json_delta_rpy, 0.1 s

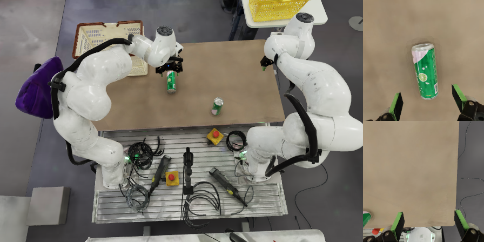R 394 -484 197, 0 0 -100, 0 -100 0, 87. L 447 66 104, 0 0 -100, 1 -100 0, 87. Camera -258 13 1177, 36 0 -93, -5 -100 -2

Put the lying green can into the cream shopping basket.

{"right": {"position": {"x": 0.5, "y": 0.3, "z": -0.1}}, "left": {"position": {"x": 0.2, "y": -0.4, "z": -4.6}}}
